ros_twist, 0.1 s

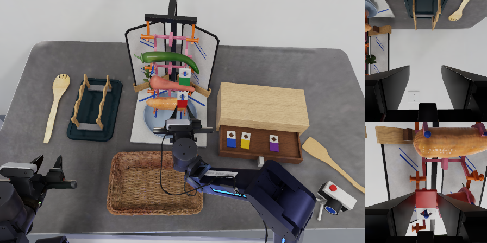R 410 -14 183, 100 4 -5, -4 100 -1, 29. L 214 307 248, 91 2 -42, -2 100 0, 39. Camera -3 5 860, 48 -3 -88, 2 -100 4

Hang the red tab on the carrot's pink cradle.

right_twist: {linear: {x: 0.000, y: 0.000, z: 0.000}, angular: {x: 0.00, y: 0.00, z: 0.00}}
right_gripper: {position: 0.000}
left_twist: {linear: {x: 0.000, y: 0.000, z: 0.000}, angular: {x: 0.00, y: 0.00, z: 0.00}}
left_gripper: {position: 0.040}
